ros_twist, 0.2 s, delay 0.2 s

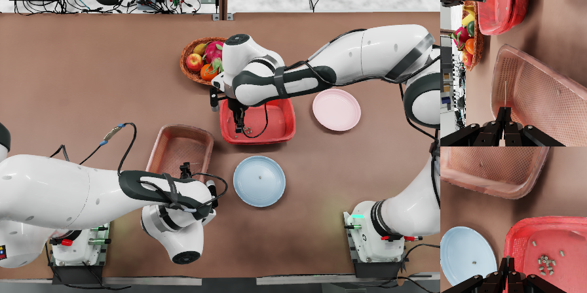R 323 -46 125, -34 -4 -94, 94 7 -34, 5. L 178 139 137, 82 8 -57, -57 -6 -82, 4. Camera -89 23 1049, 35 0 -94, -1 -100 0

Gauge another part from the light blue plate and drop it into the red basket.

right_twist: {linear: {x: 0.059, y: -0.057, z: -0.095}, angular: {x: 0.03, y: -0.26, z: 0.01}}
right_gripper: {position: 0.000}
left_twist: {linear: {x: 0.002, y: 0.001, z: 0.000}, angular: {x: 0.00, y: 0.00, z: 0.00}}
left_gripper: {position: 0.000}
